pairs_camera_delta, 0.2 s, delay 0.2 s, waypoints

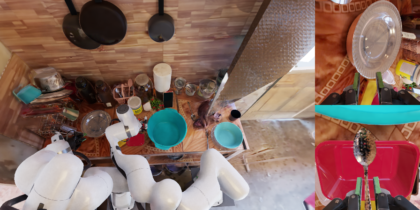R -168 191 1175, 6 50 87, 13 86 -50, 23. L -509 219 1129, 28 -18 94, 27 -93 -26, 32. Camera 1210, -2 -49 -87

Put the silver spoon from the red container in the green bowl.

R: position x=-2 y=+3 z=+9 rotation rx=+0.1 ry=-1.1 rz=+0.9 grip=+1 | L: position x=+0 y=+0 z=+0 rotation rx=+0.1 ry=-0.1 rz=-0.4 grip=+1
